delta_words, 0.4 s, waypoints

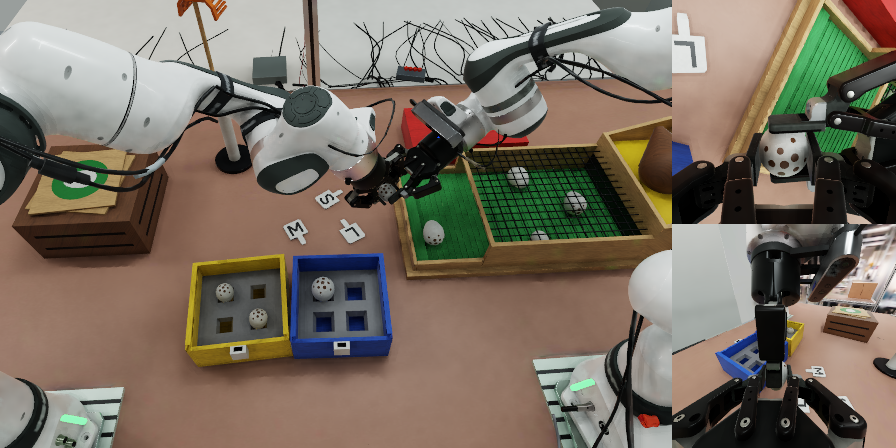R 105 678 590, -76 41 -50, -55 0 83, 37. L 106 678 588, 43 86 28, 72 -52 47, 37. Camera 869, 0 80 60, 100 0 0

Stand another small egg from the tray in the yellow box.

R right 0 open 14 L left 1 close 1
